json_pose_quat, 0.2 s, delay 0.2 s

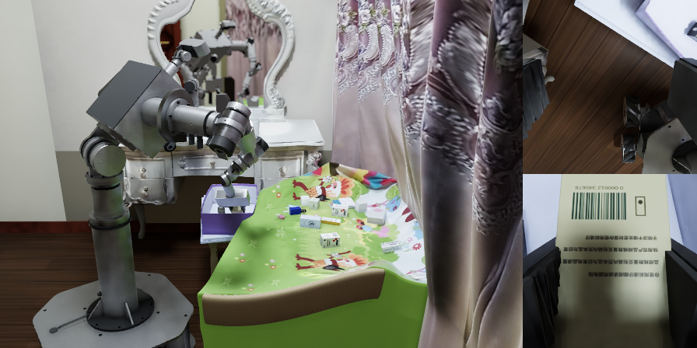R 401 154 -46, 49 43 -76, 73 -67 9, 43. L 351 451 212, -1 0 -100, 3 -100 0, 72. Camera -655 -1512 852, 55 76 -34, 81 -58 0
{"right": {"position": [0.401, 0.154, -0.046], "rotation": [0.099, -0.853, -0.392, -0.330], "gripper": 0.043}, "left": {"position": [0.351, 0.451, 0.212], "rotation": [0.000, -1.000, -0.014, 0.007], "gripper": 0.072}}

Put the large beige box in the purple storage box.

{"right": {"position": [0.401, 0.155, -0.051], "rotation": [0.099, -0.852, -0.393, -0.332], "gripper": 0.059}, "left": {"position": [0.351, 0.448, 0.212], "rotation": [0.000, -1.000, -0.013, 0.006]}}
